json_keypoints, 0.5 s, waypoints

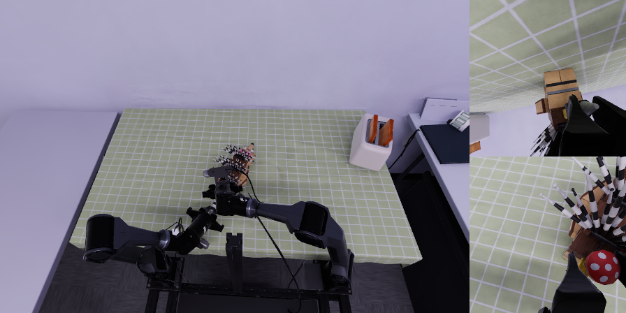R 277 104 131, 64 13 -76, 20 -98 0, 43. L 197 142 82, 74 -21 -64, 41 89 18, 18. Camera -195 18 1016, 57 4 -82, 3 -100 -2
{"right": {"points": [200.4, 88.2, 221.7, 270.3, 134.9, 130.5, 283.2, 73.4, 130.5]}, "left": {"points": [107.7, 168.1, 158.5, 204.5, 159.4, 85.5, 188.8, 125.3, 78.8]}}

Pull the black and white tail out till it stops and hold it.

{"right": {"points": [191.2, 86.3, 231.0, 261.3, 133.8, 140.2, 274.2, 71.9, 139.9]}, "left": {"points": [107.3, 168.9, 159.7, 207.4, 166.2, 88.6, 185.7, 119.4, 79.2]}}
